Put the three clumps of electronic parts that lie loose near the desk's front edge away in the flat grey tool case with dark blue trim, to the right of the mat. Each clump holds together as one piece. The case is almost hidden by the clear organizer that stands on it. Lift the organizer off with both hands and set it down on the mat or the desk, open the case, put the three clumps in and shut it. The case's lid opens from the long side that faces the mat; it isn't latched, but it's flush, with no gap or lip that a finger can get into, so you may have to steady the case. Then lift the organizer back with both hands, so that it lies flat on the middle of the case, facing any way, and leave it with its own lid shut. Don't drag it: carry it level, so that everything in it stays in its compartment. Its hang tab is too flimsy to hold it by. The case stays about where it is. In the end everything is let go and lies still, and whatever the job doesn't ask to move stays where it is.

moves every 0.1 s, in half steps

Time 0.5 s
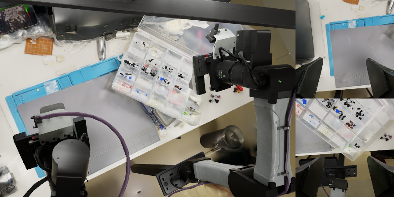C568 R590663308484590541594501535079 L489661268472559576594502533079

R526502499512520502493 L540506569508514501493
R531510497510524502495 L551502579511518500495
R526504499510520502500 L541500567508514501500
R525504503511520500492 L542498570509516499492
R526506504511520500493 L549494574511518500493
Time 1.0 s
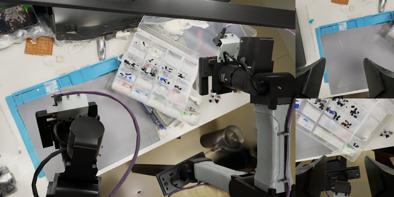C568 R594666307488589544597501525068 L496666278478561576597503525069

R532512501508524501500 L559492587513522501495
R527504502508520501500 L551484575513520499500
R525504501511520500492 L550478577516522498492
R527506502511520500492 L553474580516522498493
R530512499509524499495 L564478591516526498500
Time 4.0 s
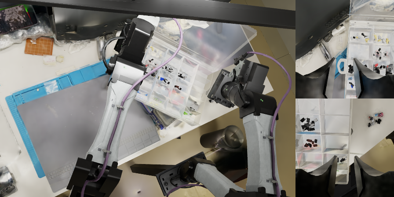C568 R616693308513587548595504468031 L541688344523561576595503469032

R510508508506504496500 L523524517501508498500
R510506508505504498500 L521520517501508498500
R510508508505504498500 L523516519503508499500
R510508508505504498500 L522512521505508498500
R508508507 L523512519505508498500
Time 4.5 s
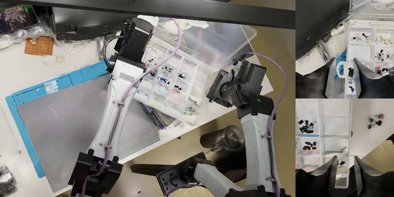C568 R616696309513586549595504468031 L542691346523562575595503469032

R509504505 L521508517505508498500
R509500505 L521506517505506498500
R507498505 L521502517505506498500
R507500503 L521498517505506498500
R507500503 L520496516505506498500
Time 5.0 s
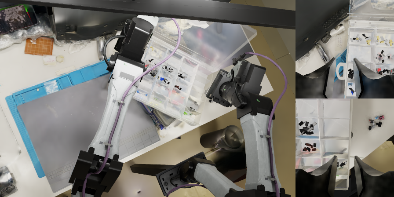C568 R616696309513586549595504468031 L542692347523562575595503469032

R508500501 L519498512505506498500
R506498500 L517504506503506499500
L513504505
L507502505
L502498507
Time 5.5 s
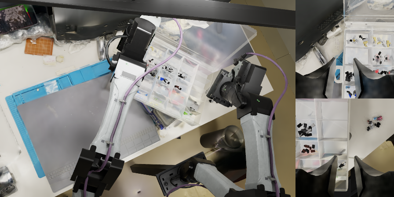C568 R617696309515586550594503467031 L545694347525562575594502466032

L500490506
L498490506
L497494503
hold
hold
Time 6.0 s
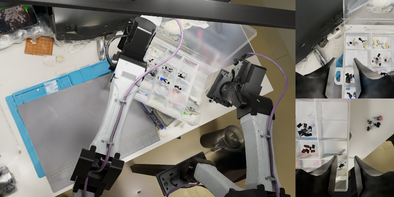C568 R617696309515586550594503467031 L545692348526560576594503466032

L496502499
L496502499
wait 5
R499520497 L501520498
R500540496 L501540496498502499500
R499550497 L501554498
R502544507 L502544501
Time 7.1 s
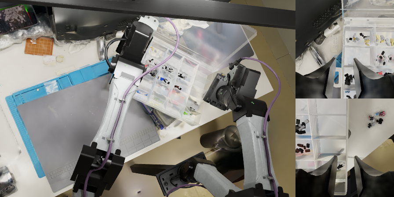C568 R617703307514587547594503466031 L545701347526563573594502465032

R502522516 L503510508507502498500
R503518520 L507502515510500497500
R503518520 L505508515505500498500
R502524516 L505514515
R501520513 L503518510
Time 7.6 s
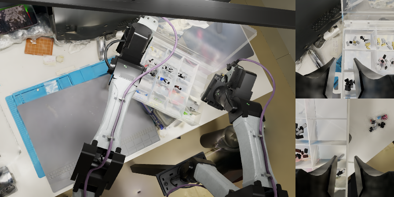C568 R617706309515585550594503467031 L546702349526561575594502465032

R502522511 L505520510
R502524511 L506512513
R502528511 L506506517
R502528511 L508506518
R502524511 L507504515
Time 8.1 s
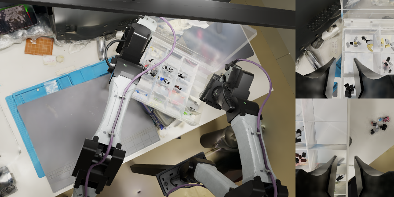C568 R618709310515585551594503466031 L546706350526561574594502465032

R501518509 L504500512
R502514507 L503496510
R500512504 L503492510
R499512502 L503494508
R499510502 L502494507
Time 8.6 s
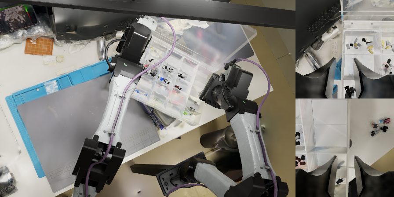C568 R618710311515585550594503466031 L546706351526561575594502465032

R499506502 L502498505
hold
hold
hold
hold
hold
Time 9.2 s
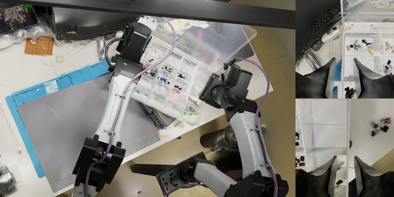C568 R618711311515585550594503466031 L546706351526561575594502465032

R498500499498500499469 L500498500500500500469
R498500499498500499469 L500498500500500500469
R500500500498500499485 L500500500500500500485
R496498500
R496498500
R496498500
R496498500
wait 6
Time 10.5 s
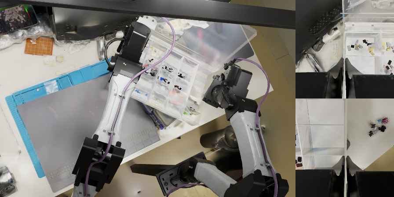C568 R619711311517586549594501466002 L546706352526560575594502465002

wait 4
R498468499 L501470498
R497438501 L501440498
R489412500 L489412494
R483394504506496500499 L480390490504496500499
R464414504509490499499 L454410474504490500499
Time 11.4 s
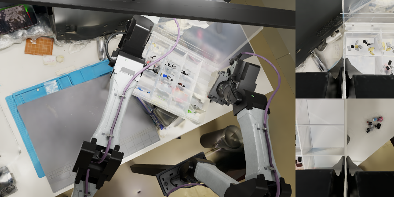C568 R618700311517587546594500466002 L545697352526561575594502466003

R449438500509486499499 L432432459504486500499
R437454497510484502499 L417444449502484501498
R433452509516482502499 L411432453511482500498
R436446523525480501499 L415420464520480499498
R436444527528480500499 L414418463522480498498
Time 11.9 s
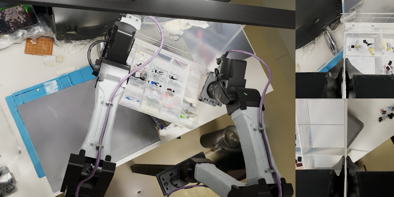C568 R607700307512591541597499475002 L530698341518567572597501475003

R453446529528486500499 L438418478524486498498
R453448529530486501499 L439422479524486498498
R449450528528484500499 L435426475524484498498
R436452527527482502499 L422430464522480498498
R449452528527484502499 L437426474522484498498
